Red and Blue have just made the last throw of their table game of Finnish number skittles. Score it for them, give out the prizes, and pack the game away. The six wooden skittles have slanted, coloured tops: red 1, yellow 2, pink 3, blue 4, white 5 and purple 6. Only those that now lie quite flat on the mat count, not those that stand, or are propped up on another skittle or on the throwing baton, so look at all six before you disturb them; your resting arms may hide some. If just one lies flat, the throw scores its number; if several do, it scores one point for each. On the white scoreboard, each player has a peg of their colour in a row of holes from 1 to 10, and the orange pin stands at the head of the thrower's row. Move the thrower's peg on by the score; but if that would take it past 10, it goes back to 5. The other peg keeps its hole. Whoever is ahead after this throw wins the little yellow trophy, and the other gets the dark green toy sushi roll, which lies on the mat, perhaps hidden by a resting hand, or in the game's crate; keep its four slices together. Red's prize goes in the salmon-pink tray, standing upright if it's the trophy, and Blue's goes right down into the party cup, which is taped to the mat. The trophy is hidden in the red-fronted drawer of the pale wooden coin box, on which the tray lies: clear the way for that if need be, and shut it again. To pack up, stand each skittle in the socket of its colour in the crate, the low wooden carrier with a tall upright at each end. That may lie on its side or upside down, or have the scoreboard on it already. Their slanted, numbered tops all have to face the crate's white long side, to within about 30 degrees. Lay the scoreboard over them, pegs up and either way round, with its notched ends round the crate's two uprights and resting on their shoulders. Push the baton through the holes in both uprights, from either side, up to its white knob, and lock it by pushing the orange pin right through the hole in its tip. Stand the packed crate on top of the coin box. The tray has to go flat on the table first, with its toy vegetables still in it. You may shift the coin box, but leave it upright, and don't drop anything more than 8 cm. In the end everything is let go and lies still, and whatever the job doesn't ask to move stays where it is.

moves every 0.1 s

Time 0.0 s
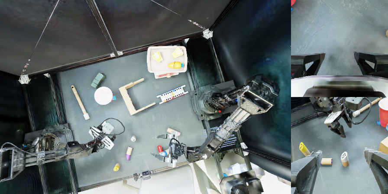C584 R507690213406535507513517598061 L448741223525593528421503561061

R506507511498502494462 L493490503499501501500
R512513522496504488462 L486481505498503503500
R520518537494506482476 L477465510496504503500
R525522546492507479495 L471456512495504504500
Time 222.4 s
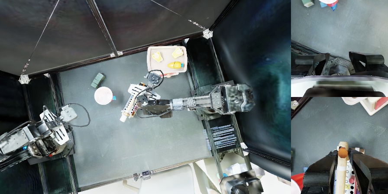C584 R496705287494583556589530465012 L410688237508599506438500579039

R499511502
R498512502501501498490
R498512502501501497490
R498514503501501497490
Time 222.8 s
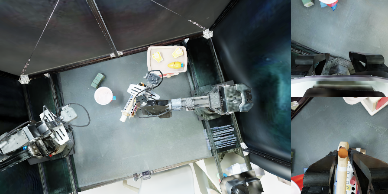C584 R495705287495582557588530464012 L410688237508599506438500579039

R500500500500500500490
R500500500
hold
hold
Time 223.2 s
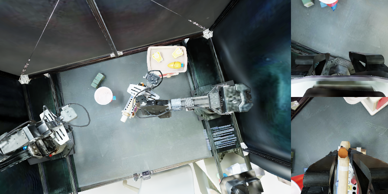C584 R495705287495582557588531464012 L410688237508599506438500579039

hold
R503499500
R506497500
R506497500
R505500500
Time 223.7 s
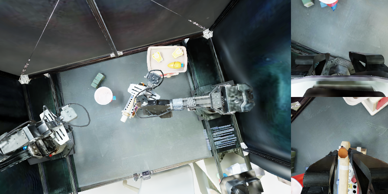C584 R495704287493582557588532464012 L410688237508599506438500579039

R504503500
R503504500
R503504500
R503504500
R502503500
R502502500
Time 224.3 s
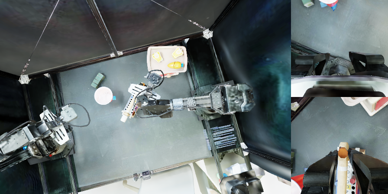C584 R496704287494582557588531464012 L410688237508599506438500579039

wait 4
R499501501
R499502500
R499504501501500499490
R499505501
R499506501
R499507501
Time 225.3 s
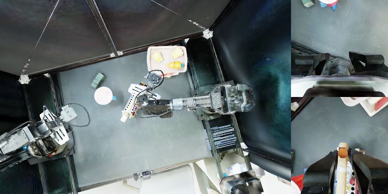C584 R496705287494582557588531464012 L410688237508599506438500579039

R498510501501501498490
R498511502
R497511502
R500500500500500500490
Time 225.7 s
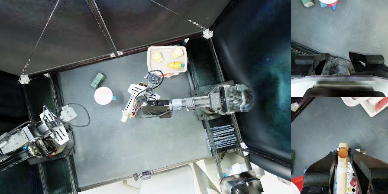C584 R496705288495581558588531465012 L410688237508599506438500579039

R500500500
hold
hold
hold
R500498497
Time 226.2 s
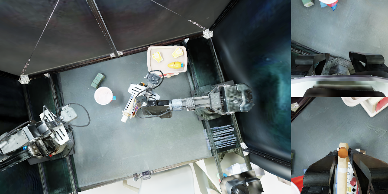C584 R496705287495581558588531465012 L410688237508599506438500579039

R500496494
R500496495
R498496495
R497496497
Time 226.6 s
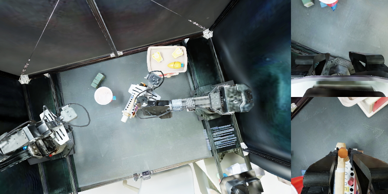C584 R497705287496582558588529464012 L410688237508599506438500579039

R497496497
R497496497
R497496497
R497496498
R498497499
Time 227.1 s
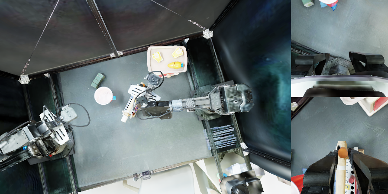C584 R496705286495582558588530464012 L410688237508599506438500579039

hold
hold
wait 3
R500499501498497495490
R500497501496493489490
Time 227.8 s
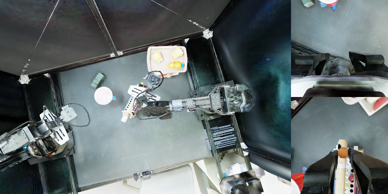C584 R496703285495583556590527467012 L410688237508599506438500579039

R500496502492488481490
R500498505490485475490
R499500507486481473490
R498501506483479473490
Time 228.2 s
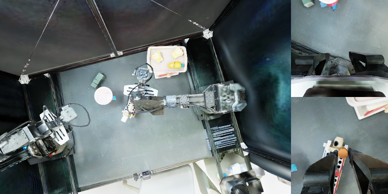C584 R495701286508589546599497489012 L410688237508599506438500579039

R497503506480477475490
R497503505479476476490
R496504506477475479490
R496503505476474481490
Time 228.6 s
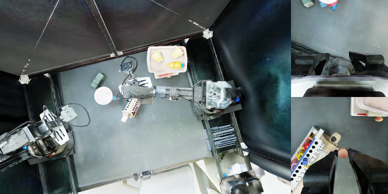C584 R494700287522594527592471527012 L410688237508599506438500579039

R495503505474473485490
R496503505474474487490
R496504505473473490490
R496504505472473492490
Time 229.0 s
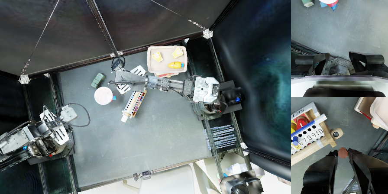C584 R492700288530595507570473566012 L410688237508599506438500579039

R495504504471472496490
R495504505471472498490
R495504504471472501490
R496504504471473502490
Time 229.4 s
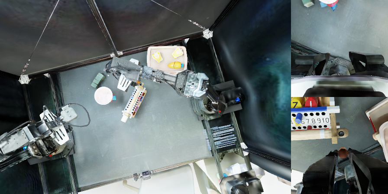C584 R491700289534593486539499592012 L410688237508599506438500579039

R496504503471473505490
R496504504471473507490
R496504503471473510490
R497504503471473511490
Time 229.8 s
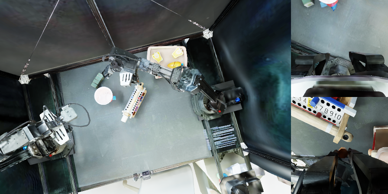C584 R489702290534588468503533594012 L410688237508599506438500579039

R497504502471473514490
R497504502471473515490
R497504502472474517490
R498504502472475519490
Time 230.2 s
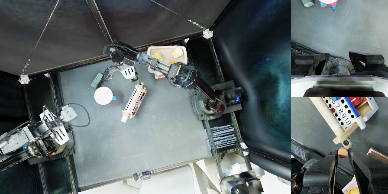C584 R488703291532581451464558573012 L410688237508599506438500579039

R499505501473477520490
R499505501474478520490
R501507500478482517490
R503507499482486514490
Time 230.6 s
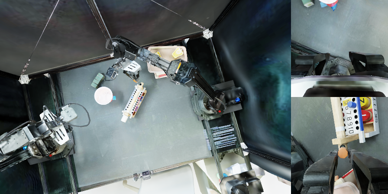C584 R488704291529574439433561543012 L410688237508599506438500579039

R503506498487491510490
R502503499490494507490
R502500499493497504490
R502499499495499502490
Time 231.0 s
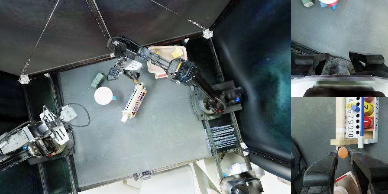C584 R488706291528571436426559532012 L410688237508599506438500579039

R502499499497500500490
R502499500497501500490
R502499500497501500490
R502500500497501500490
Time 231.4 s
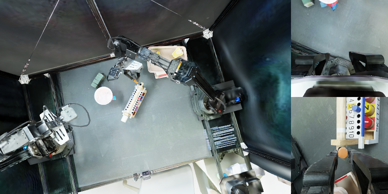C584 R488706291529570435426560532012 L410688237508599506438500579039

hold
hold
hold
R500498499
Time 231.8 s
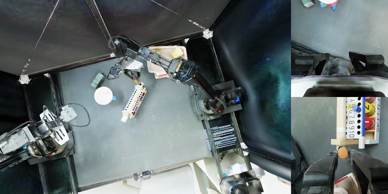C584 R489706291528569433426560531012 L410688237508599506438500579039

R500498500
R500498500
R500498500
R500498500
R500498500
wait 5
R500500499500501504490
R501500499500502507490
R502499499500504512490
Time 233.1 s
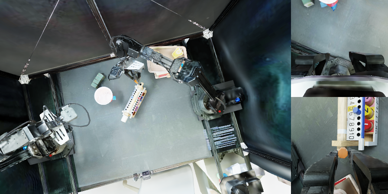C584 R489705290523571433423555532012 L410688237508599506438500579039

R503499499500505516490
R502499500500504512490
R501501500500503505490
R500503499
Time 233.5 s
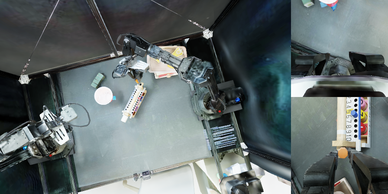C584 R490704290511573433418545535012 L410688237508599506438500579039

R499503499
R499503500
R499502499
R499502499
R500502500
R500502500
R500502500
R500502500
R500502500
R500502500
R500502500
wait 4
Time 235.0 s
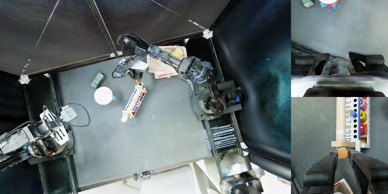C584 R489705290511573432418545535012 L410688237508599506438500579039

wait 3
R500499499
R501499499
R501501499
R502502500
R502503499500499499490
R502503500
R502503499
R502504500
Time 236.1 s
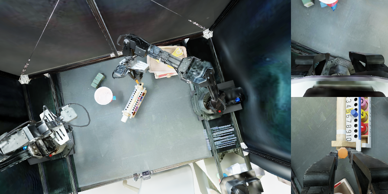C584 R490706290512573432418546535012 L410688237508599506438500579039

R504506499499499499490
R504508499499499498490
R504508499
R500500500500500500490
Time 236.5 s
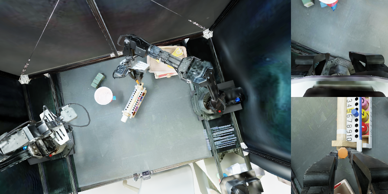C584 R490706290512572431418546534012 L410688237508599506438500579039

hold
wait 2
R501504499
R503506499
R503506499
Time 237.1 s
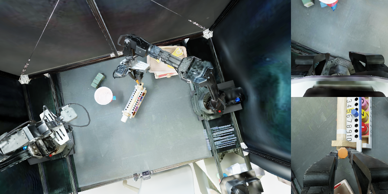C584 R490706290511572431418546534012 L410688237508599506438500579039

R504508498
R505511497
R505510498
R500500500500500500490
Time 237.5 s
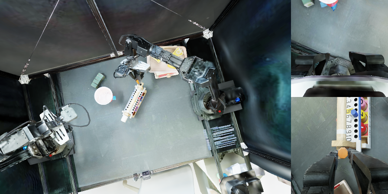C584 R490706290509572431417544535012 L410688237508599506438500579039

hold
hold
hold
R498497502
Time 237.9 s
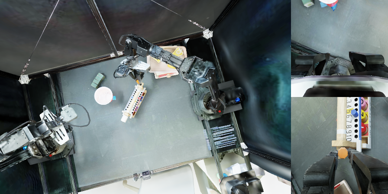C584 R490706290510572431418545535012 L410688237508599506438500579039

R496492502
R497494503
R497496502
R498498501
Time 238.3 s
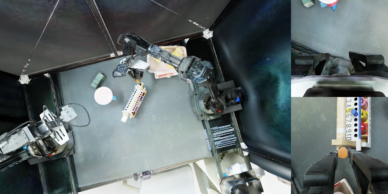C584 R490706291511572431418546535012 L410688237508599506438500579039

R498498501
R499497501
R499497501
R499497501
R499497501
R499497501
R499498500
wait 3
R500500500501500502490
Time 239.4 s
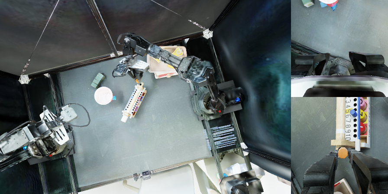C584 R489705291511572431418545535012 L410688237508599506438500579039

R501500499501500504490
R503498498501500505490
R503497498502501506490
R503497499501501505490
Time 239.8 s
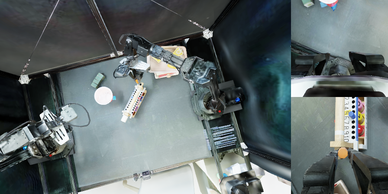C584 R489705290506574433415540536012 L410688237508599506438500579039

R503498500
R503499501
R503499501
R502499501
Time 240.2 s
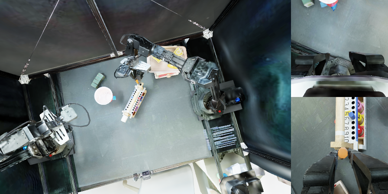C584 R490705290505574433415538536012 L410688237508599506438500579039

R502500501
hold
hold
hold
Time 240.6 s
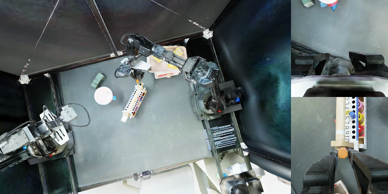C584 R490705290505574433415538536012 L410688237508599506438500579039

hold
R501501500
R501503499500499499490
R502504499
R502505499
R503507499499499498490
